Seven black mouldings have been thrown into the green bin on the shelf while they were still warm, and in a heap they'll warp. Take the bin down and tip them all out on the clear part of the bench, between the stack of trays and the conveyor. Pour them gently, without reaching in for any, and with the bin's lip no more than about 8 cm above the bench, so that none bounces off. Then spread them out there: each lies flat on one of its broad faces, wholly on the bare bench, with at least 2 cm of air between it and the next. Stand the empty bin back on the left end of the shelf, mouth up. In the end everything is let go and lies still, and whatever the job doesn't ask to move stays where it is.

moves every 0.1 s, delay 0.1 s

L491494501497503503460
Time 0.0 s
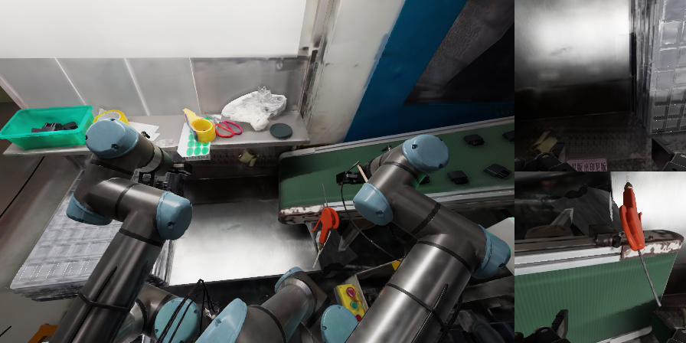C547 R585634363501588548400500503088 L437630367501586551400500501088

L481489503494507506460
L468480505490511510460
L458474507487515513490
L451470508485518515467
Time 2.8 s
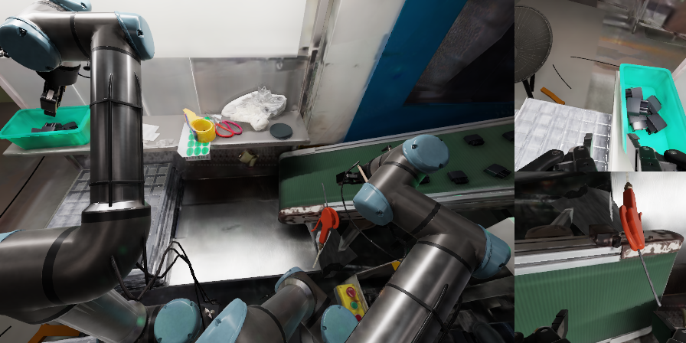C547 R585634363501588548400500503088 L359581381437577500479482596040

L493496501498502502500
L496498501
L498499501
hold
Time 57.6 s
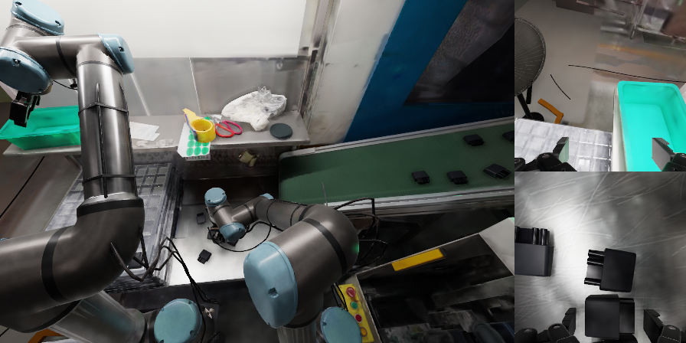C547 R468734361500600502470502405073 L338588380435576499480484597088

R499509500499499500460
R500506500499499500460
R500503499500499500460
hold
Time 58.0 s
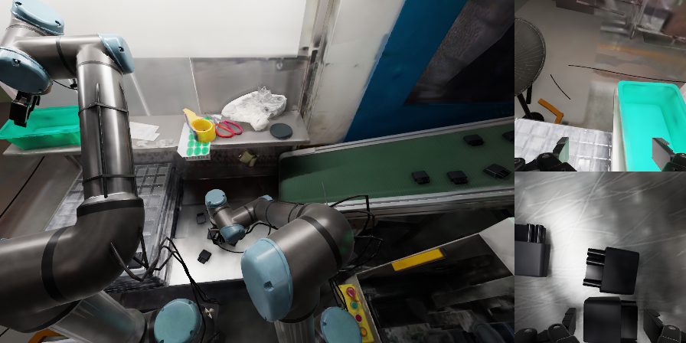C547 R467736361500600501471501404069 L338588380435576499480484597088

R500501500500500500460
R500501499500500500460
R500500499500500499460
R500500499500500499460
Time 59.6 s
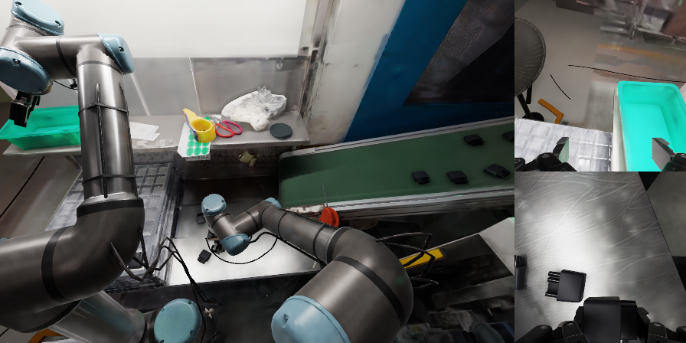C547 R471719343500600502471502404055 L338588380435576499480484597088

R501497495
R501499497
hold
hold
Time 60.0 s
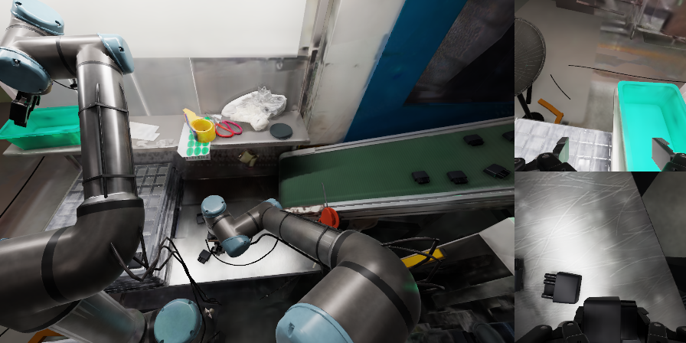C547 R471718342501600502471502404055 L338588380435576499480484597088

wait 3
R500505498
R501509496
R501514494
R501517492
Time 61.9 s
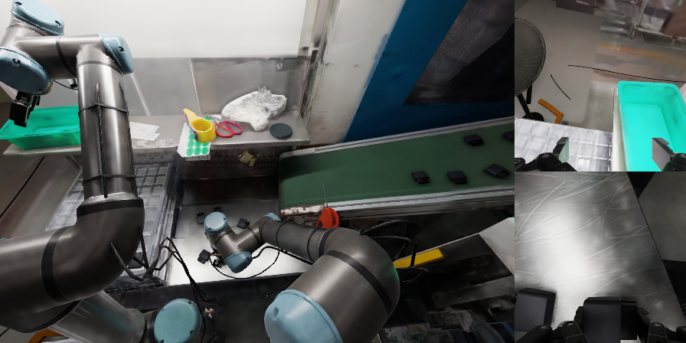C547 R472733335501600501471502404055 L338588380435576499480484597088

R500509499500500500517
R500505499500500500517
R500503500500500500517
R500501500500500500517
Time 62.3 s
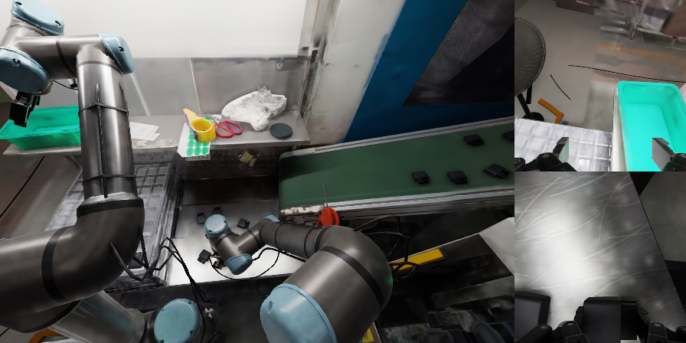C547 R472735334501600501471502404055 L338588380435576499480484597088

R500500500500500500517
R500498500
R500482500
R499466500
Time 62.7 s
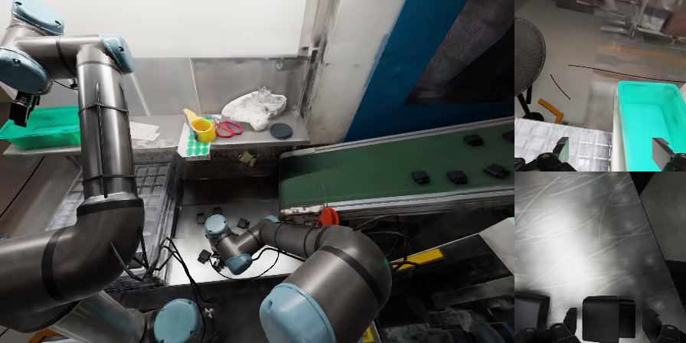C547 R472735334501600501471502404072 L338588380435576499480484597088

R494450508500500501516
R489440515500500501516
R479436530499500501516
R471435543499500501516
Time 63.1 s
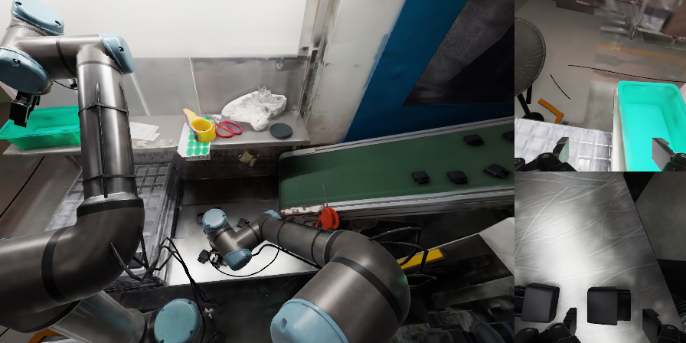C547 R471726336501600501471501404075 L338588380435576499480484597088

R465435553499500500509
R472450543
R470451546
R468450548
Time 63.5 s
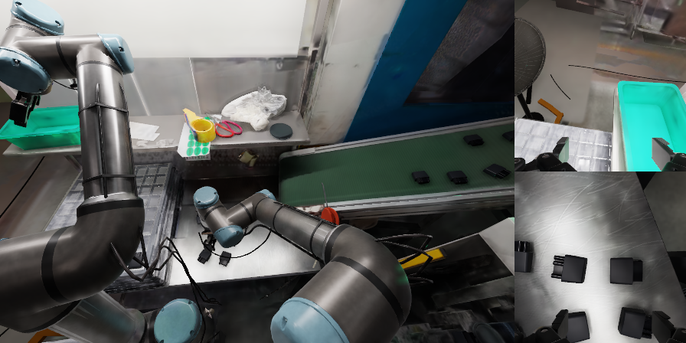C547 R464711347500600501471501404088 L338588380435576499480484597088

R464445554
R463444556
R464445555
R474458541
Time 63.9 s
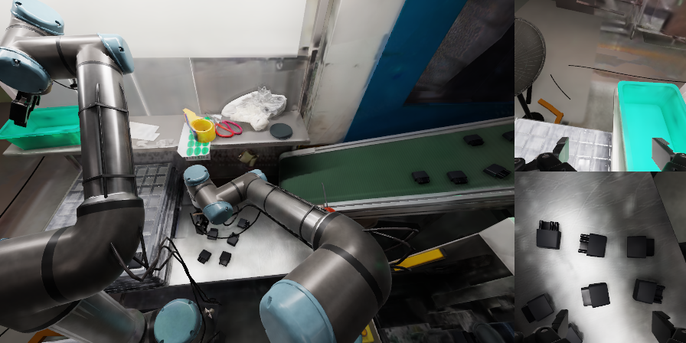C547 R456699359501600500471500404088 L338588380435576499480484597088

R483472528
R491483516
R496491508
R498495504
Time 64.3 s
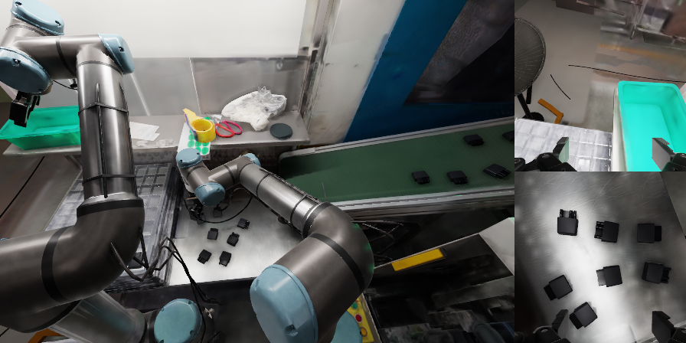C547 R451691367501600500471500404088 L338588380435576499480484597088

R499497502
R500498501
hold
hold
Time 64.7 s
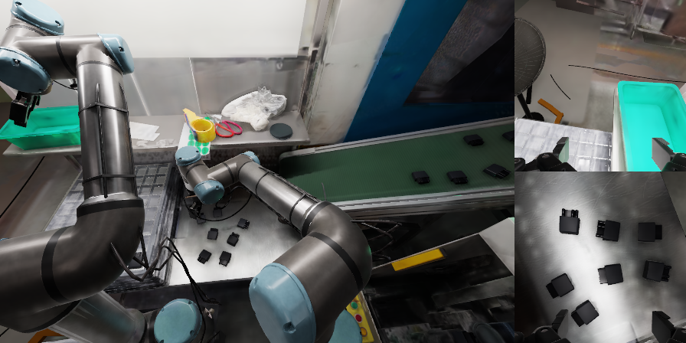C547 R451690368501600500471500404088 L338588380435576499480484597088

hold
hold
hold
hold
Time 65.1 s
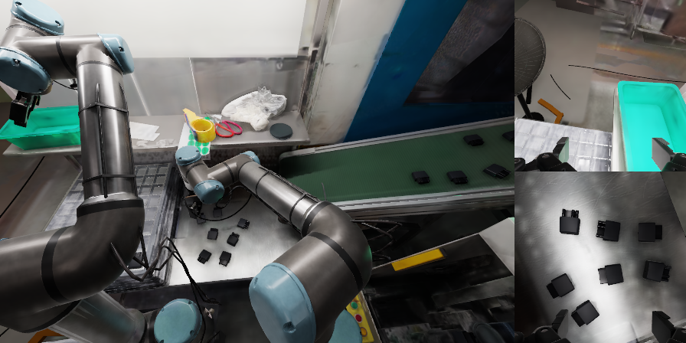C547 R451690368501600500471500404088 L338588380435576499480484597088

hold
hold
hold
hold
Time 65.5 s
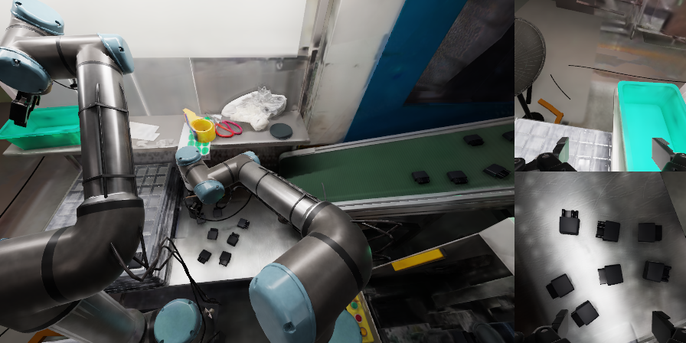C547 R451690368501600500471500404088 L338588380435576499480484597088

hold
hold
hold
hold
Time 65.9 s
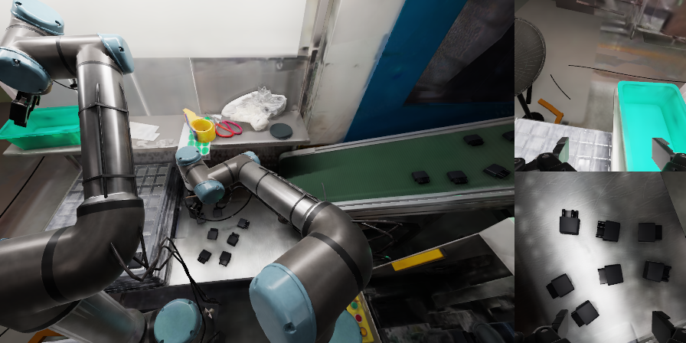C547 R451690368501600500471500404088 L338588380435576499480484597088

done
